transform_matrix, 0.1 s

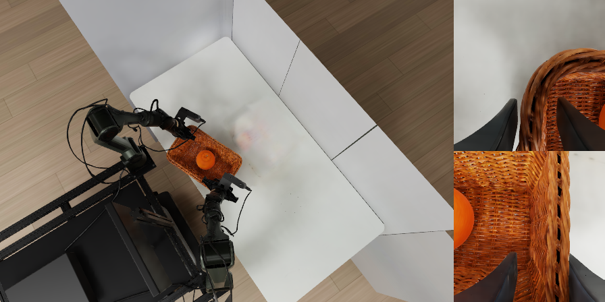R 233 -6 76, 44 30 -84, 37 -92 -14, 37. L 226 273 75, 26 -12 -96, 36 -91 21, 33. Camera 106 -208 1376, 16 23 -96, 81 -59 0
right matrix: 0.817 0.367 0.444 0.233 0.249 -0.920 0.302 -0.006 0.520 -0.136 -0.843 0.076; gripper: 0.037
left matrix: 0.898 0.355 0.258 0.226 0.394 -0.912 -0.117 0.273 0.194 0.206 -0.959 0.075; gripper: 0.033

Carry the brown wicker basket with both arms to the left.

right matrix: 0.819 0.361 0.447 0.234 0.249 -0.924 0.291 -0.009 0.518 -0.127 -0.846 0.074; gripper: 0.027
left matrix: 0.901 0.347 0.261 0.228 0.386 -0.915 -0.114 0.272 0.199 0.204 -0.959 0.075; gripper: 0.024
